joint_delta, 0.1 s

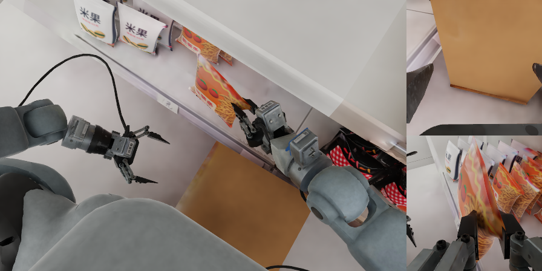R joints -11 39 -56 121 58 -18 3, 365 101 274, 31 82 -48, 93 -36 -2, 18. L joints 110 -29 -24 -100 -23 -30 39, 183 184 105, 27 -86 -43, -96 -30 0, 101. Camera 112 21 1080, 18 12 -98, 54 -84 0

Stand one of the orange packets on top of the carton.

R516405519573521501473482 L500500500500500500500501
